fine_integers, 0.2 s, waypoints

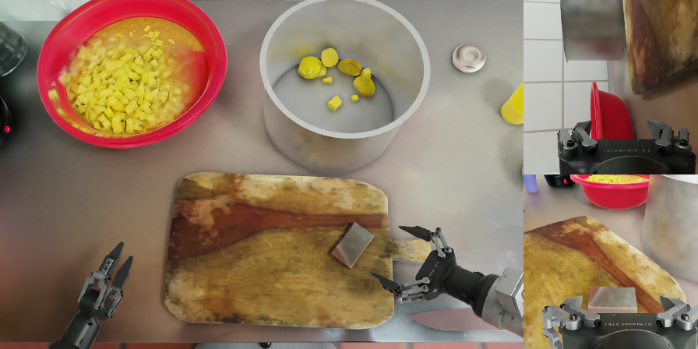R 290 -215 102, 49 66 -57, 80 -61 -1, 101. L 282 255 99, 92 -35 -17, -16 6 -99, 75. Camera 152 1 873, 34 1 -94, 0 -100 -1
28966,-21463,10190,-22081,-10850,-11499,10082,28187,25464,9924,-11142,16201,-13595,7503

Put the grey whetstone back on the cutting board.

28294,-24875,11942,-22248,-10748,-11600,10180,28214,25496,9863,-11174,16256,-13622,7560
